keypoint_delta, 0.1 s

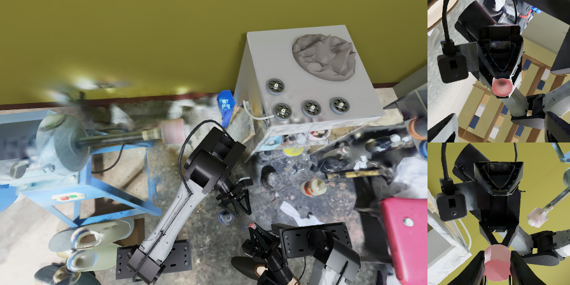R 164 731 -65, -55 -18 82, -70 -44 -57, 20. L 124 721 -11, 55 17 -81, 45 -88 12, 66. Camera 1006, 3 95 32, 100 -3 0

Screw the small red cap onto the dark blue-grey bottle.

R500500500487491489515509512 L506501496498504500502496500
